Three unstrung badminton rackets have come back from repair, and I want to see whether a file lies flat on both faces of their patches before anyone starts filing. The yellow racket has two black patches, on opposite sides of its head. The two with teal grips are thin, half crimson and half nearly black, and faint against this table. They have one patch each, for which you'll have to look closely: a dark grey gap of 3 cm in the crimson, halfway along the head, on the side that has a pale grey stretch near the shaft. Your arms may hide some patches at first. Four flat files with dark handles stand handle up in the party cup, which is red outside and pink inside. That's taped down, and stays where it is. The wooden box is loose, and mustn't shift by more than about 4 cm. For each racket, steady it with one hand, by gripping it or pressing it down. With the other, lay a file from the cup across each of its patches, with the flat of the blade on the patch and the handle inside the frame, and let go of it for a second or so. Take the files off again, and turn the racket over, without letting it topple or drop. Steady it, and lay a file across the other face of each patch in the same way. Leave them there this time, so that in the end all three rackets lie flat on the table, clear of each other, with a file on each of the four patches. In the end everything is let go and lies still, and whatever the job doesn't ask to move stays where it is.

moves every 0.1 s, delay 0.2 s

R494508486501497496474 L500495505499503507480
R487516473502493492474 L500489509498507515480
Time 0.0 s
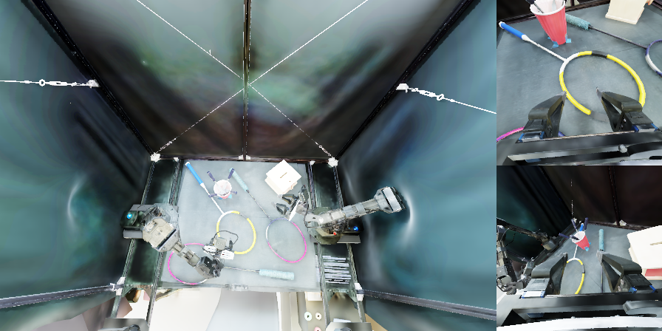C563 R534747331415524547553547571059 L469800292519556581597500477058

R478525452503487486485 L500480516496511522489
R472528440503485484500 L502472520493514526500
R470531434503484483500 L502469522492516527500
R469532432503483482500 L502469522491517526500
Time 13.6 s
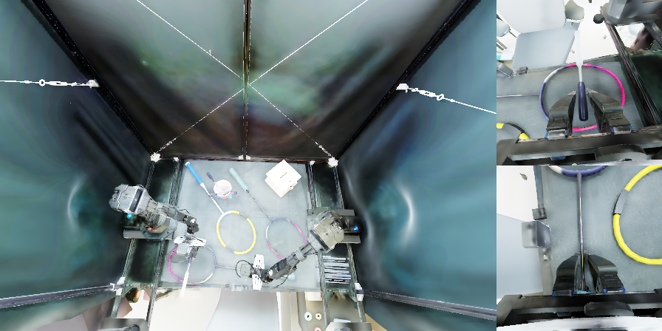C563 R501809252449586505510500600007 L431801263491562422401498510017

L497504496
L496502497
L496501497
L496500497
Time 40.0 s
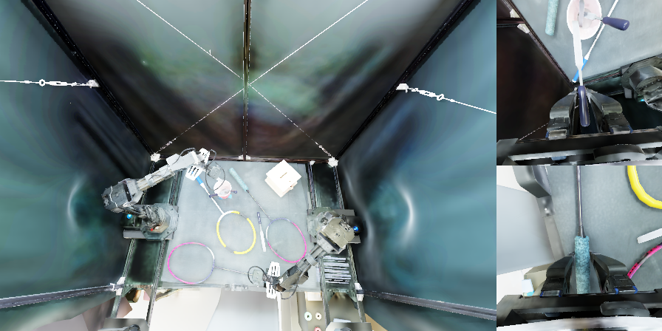C563 R525808244472596505518500598028 L438739364495597523468520407015

L514503425503481481490
L512506425501481482490
L507513427499482484490
L502519428499482486490
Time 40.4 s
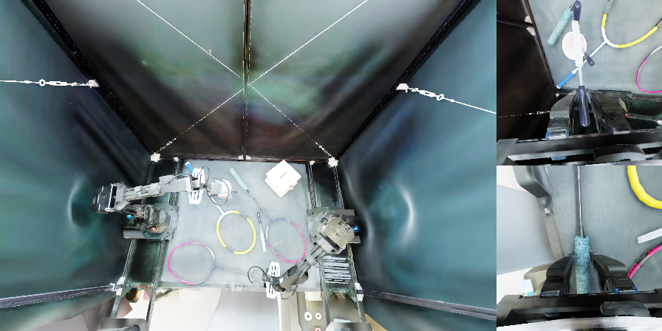C563 R525808244472596505518500598028 L443740337511596527504527404015

L495528432499481489490
L490534435499481491490
L484541440501481492490
L481545444503480494490
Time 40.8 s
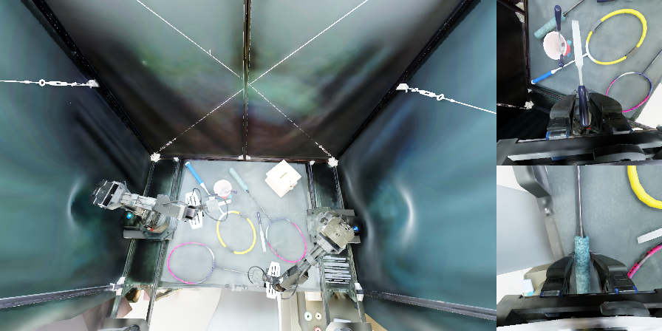C563 R525808244472596505518500598028 L441748312517594528536521409015

L479548447505481494490
L477549449507482494490
L476551450509482491490
L475551451510482490490
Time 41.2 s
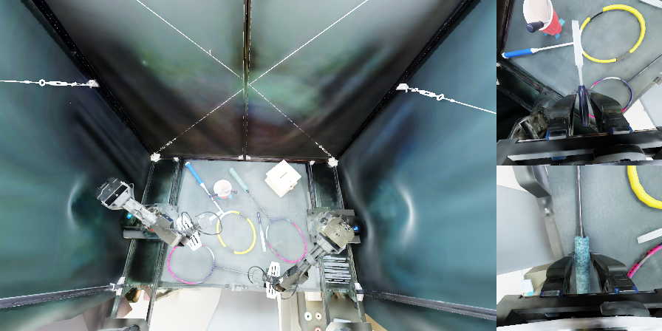C563 R525808244472596505518500598028 L434767290516591537567518428015

L475551452510483486490
L474552454510483484490
L475552455509483481490
L476553456508483479490
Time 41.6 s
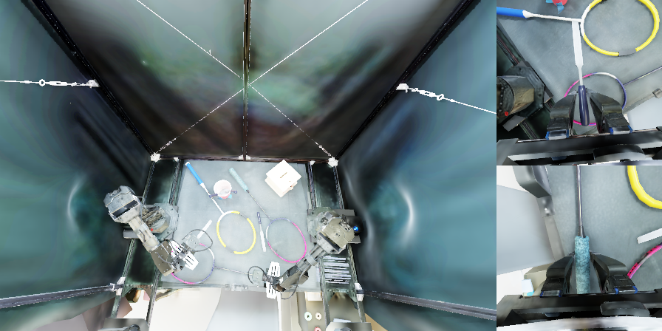C563 R525808244472596505518500598028 L427783273518585549585511449015

L483547466508488483490
L489542479508493489490
L495525489506498495490
L497511496503501498490
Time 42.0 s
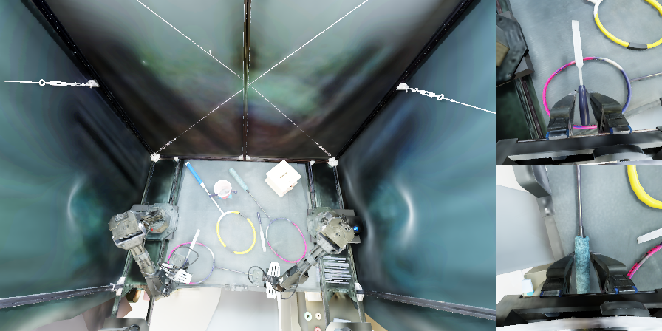C563 R525808244472596505518500598028 L421802261523575561595496469015

L499501496
L498499497
L498499497
L497499498
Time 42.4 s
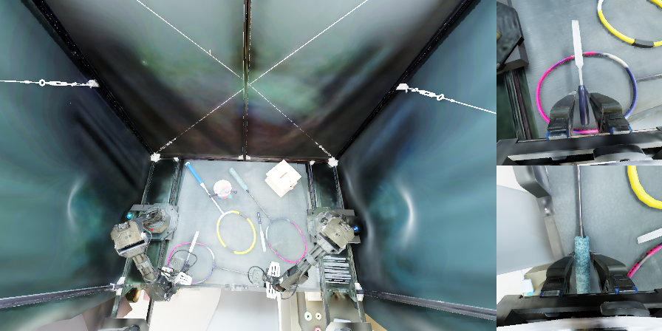C563 R525808244472596505518500598028 L421805261524574563595495470015

L498498498
hold
hold
hold
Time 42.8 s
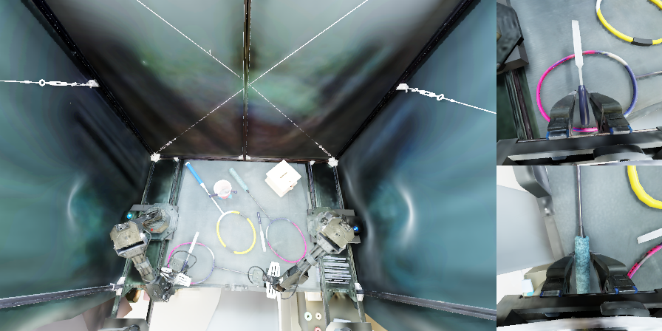C563 R525808244472596505518500598028 L421804260525574563595495468015

hold
L502506498
L504513497
L504516497
L502513499
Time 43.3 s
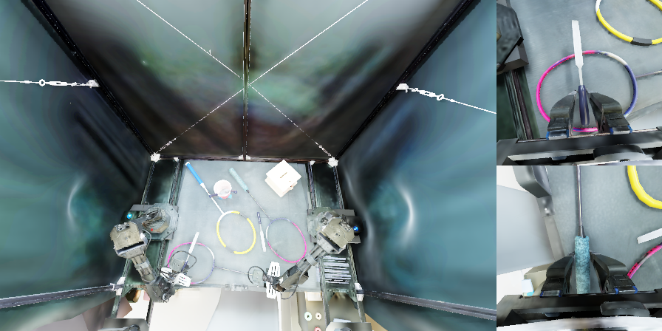C563 R525808244472596505518500598028 L421807260526573563594495467015

L502512500
L502512501
L502509501
L502504501
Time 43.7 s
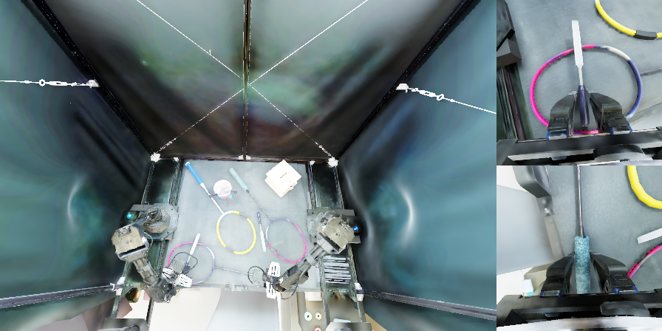C563 R525808244472596505518500598028 L421810259526573563594495467015

L501502502
L501502501
L501502501
L501502502
L501501501500499501524
L501501502500499501524
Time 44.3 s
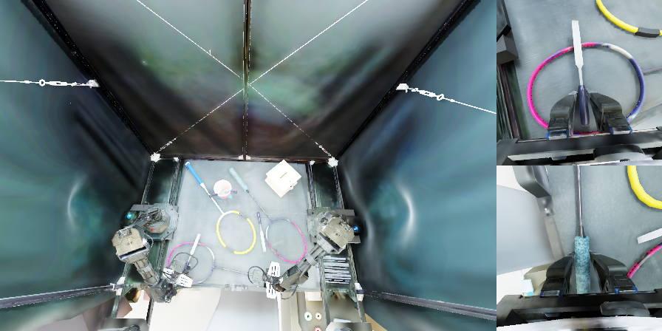C563 R525808244472596505518500598028 L421811259526573563594495467017

L501501502500499501519
L500500501
hold
hold
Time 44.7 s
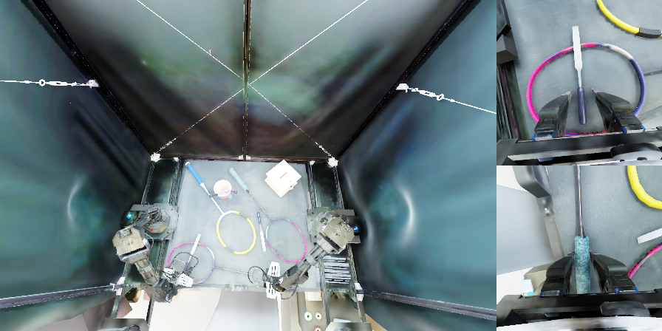C563 R525808244472596505518500598028 L422811259525574563595495468038

hold
hold
hold
hold
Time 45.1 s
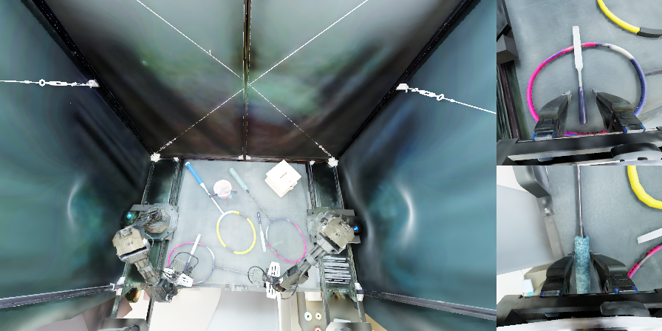C563 R525808244472596505518500598028 L421811259525574563595496468038

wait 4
L501485500499501501500
L502472503499502502500
L509468509494507512494
L515474517491512523494
R500500500500500500532 L518482524488515528500
R500500500500500500531 L518487525487516527500
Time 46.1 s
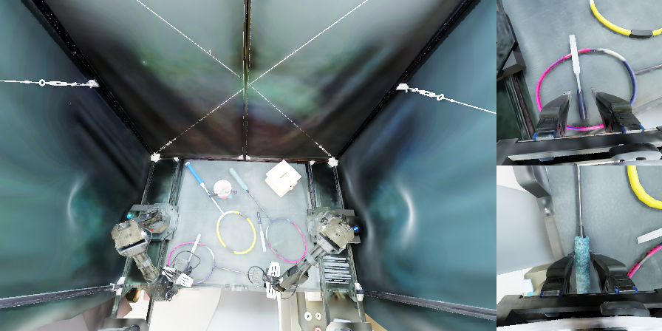C563 R525809244472596505518500598031 L425801262517582555589512455032

R500500500500500500526 L517490524485519524500
R500499500500500500507 L517492523484521523500
R500485501499499501500 L518494524483523519500
R500470501498498502500 L518495525482524516500
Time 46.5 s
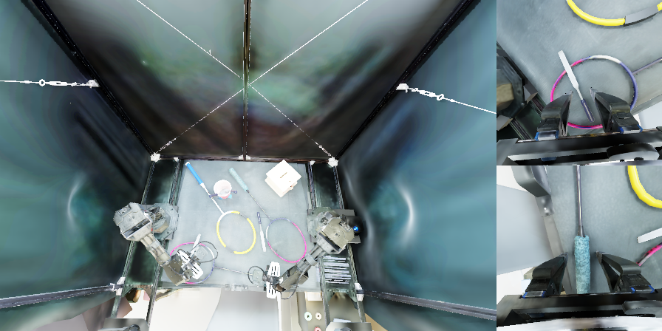C563 R525809244473596505518500598058 L432796271501593536566527429032

R499457505499487501481 L519495524481526512500
R497451510501477499481 L519495524481527510500
R494461526504473496489 L519495524481528506500
R492470538505472493500 L519495523481528503500
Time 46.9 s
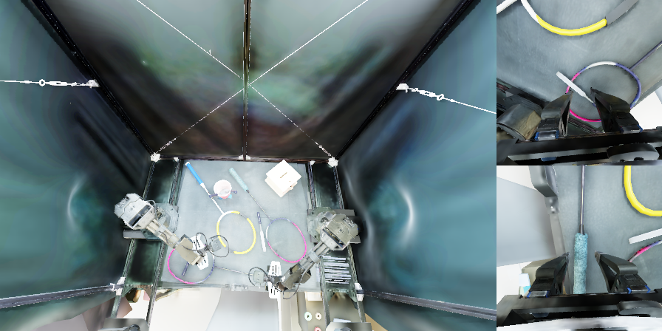C563 R526799245473596502500498600041 L439793280495598518535518408032

R492480546505472491500 L520495522482529499500
R493485548504473490500 L520496523483530496500
R494489548501472490500 L520495522485530493500
R495491548499471489500 L521495522486530491500
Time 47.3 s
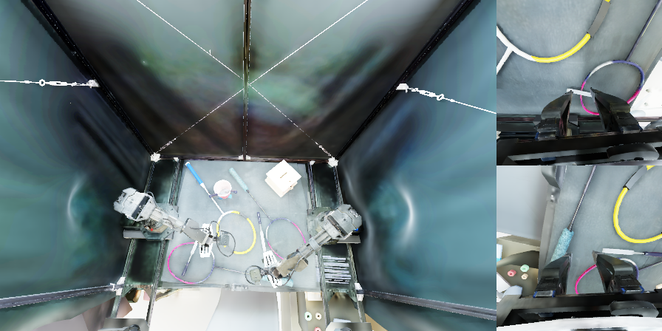C563 R525793260487599501456493589040 L448791291498600495489495401032

R494493550496472490500 L520495520488531489500
R494493550494472491500 L520495521490530487500
R494493549490472494500 L520495520492530485500
R493493549488472495500 L520496520494530484500
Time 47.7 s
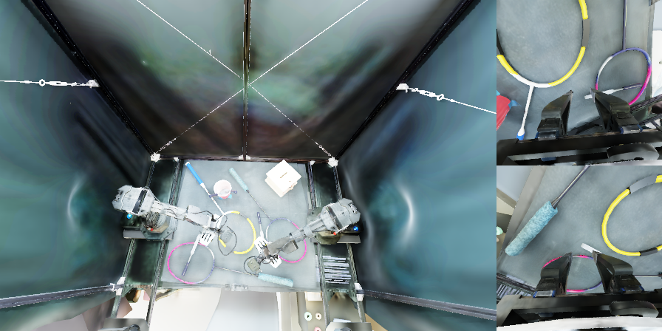C563 R524792278502600495423505564040 L457790300506598481448487416032

R492493549485473499500 L518496517496525485500
R492494548483474501500 L514497514497520487500
R491497547481475504500 L508498506498510492500
R492500547480476506500 L504499501498502496500
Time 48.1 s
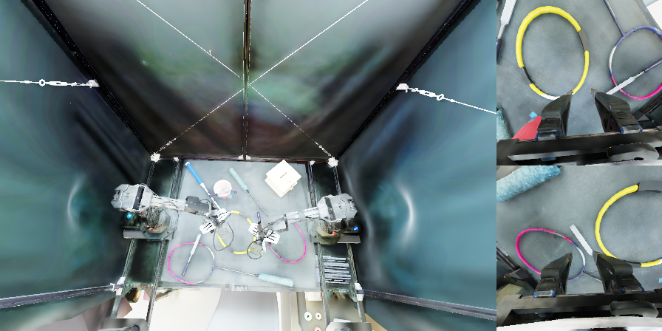C563 R523791293509598482406514532040 L463789307514596475423495437032

R491503544479477509500 L501500498
R492507541479479511500
R493515529481483509500
R494520520484487506500
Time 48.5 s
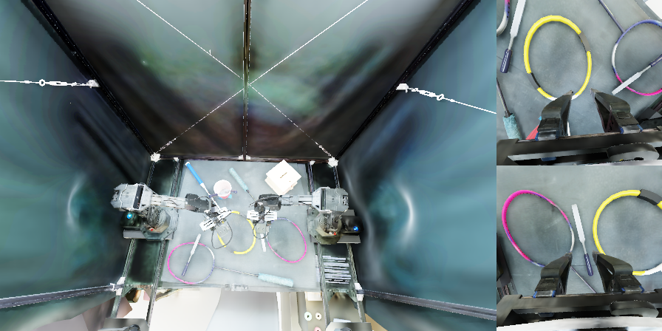C563 R522793309509592462400508495040 L464788308516595473421496439032

R495514509490493503500
R496504503495498501500
R497499501
R496497501
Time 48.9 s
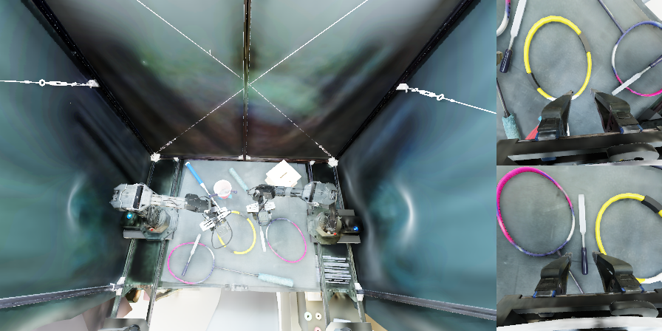C563 R522799314511586451402503483040 L464788307517595473421496438032

R496497501
R496497500
R497498501
R498499500
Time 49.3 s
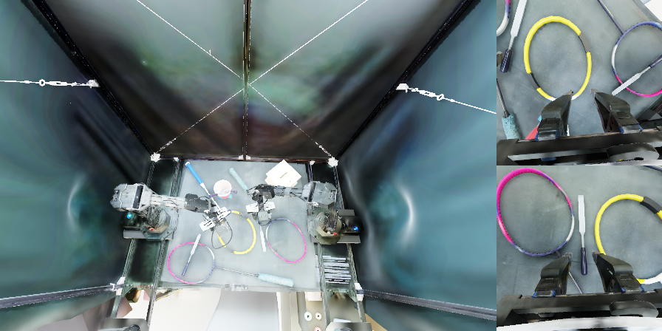C563 R521798314510586450401502483040 L464788307517595473422496438032

R499499501
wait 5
R500510500
R500521498500499500500
R500523498
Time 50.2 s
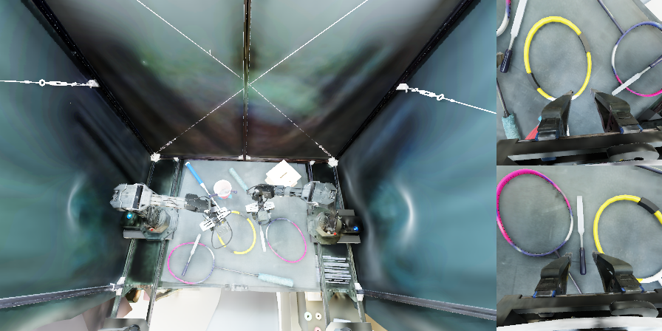C563 R521799314510586450401501483040 L464788307517595473422496438032

R503521498
R504519497
R504518497
R505512497
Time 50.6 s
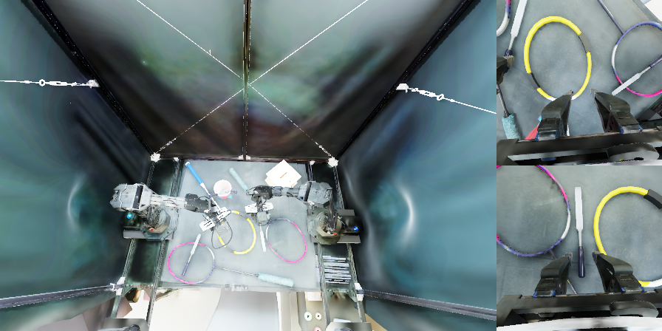C563 R520806314509586450401501483040 L464788307517595473422496438032

R505507497
R505504497
R504503497
R504503497
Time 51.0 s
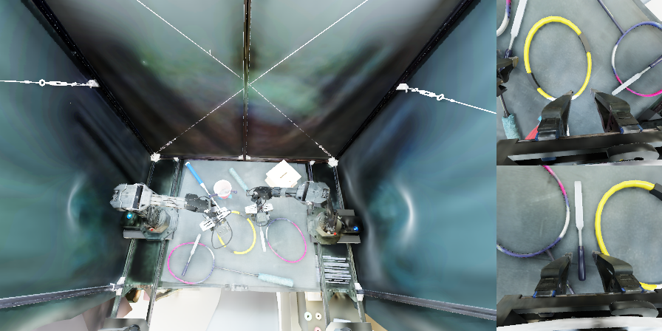C563 R520808314509586450401501483040 L464788307517595473422496438032

R505503497
R503502498500499499461
R502501499500499500461
R501501499500499500476
R501500499500499500484
R501500499500500500484
